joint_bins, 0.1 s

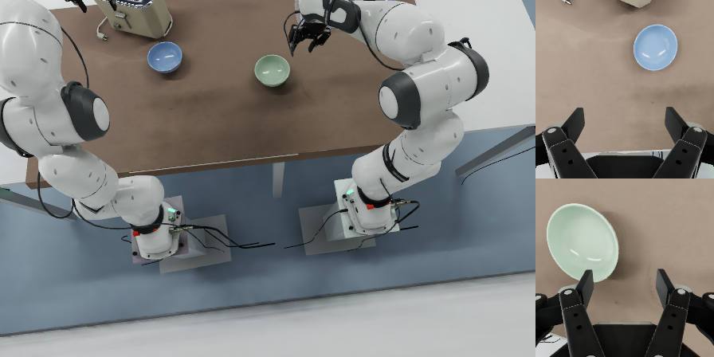R joints 4 -2 9 -124 23 122 -1, 503 -205 140, -3 30 -95, 5 -95 -30, 65. L joints -1 1 -3 -87 0 86 3, 550 415 349, -3 0 -100, -5 -100 0, 88. Camera -277 -12 1137, 29 -2 -96, -11 -99 -1

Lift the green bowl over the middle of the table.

129 130 129 127 129 131 127 191 128 128 128 128 128 128 128 255
